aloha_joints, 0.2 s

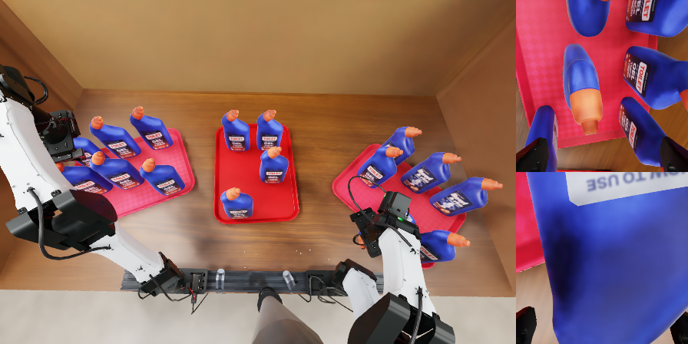R joints -29 60 27 -45 6 39, 148 -350 47, 13 -18 -98, -93 -36 -6, 85. L joints 37 113 131 -95 0 -75, 319 477 280, 20 13 -97, 90 37 23, 72. Camera 5 6 811, 42 -1 -91, 1 -100 1
[0.641, 1.972, 2.286, -1.658, -0.002, -1.309, 0.76, -0.513, 1.049, 0.476, -0.784, 0.103, 0.680, 0.90]

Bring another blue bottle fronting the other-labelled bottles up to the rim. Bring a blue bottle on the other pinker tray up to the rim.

[0.641, 1.972, 2.286, -1.658, -0.002, -1.309, 0.77, -0.510, 1.056, 0.464, -0.774, 0.115, 0.662, 0.45]
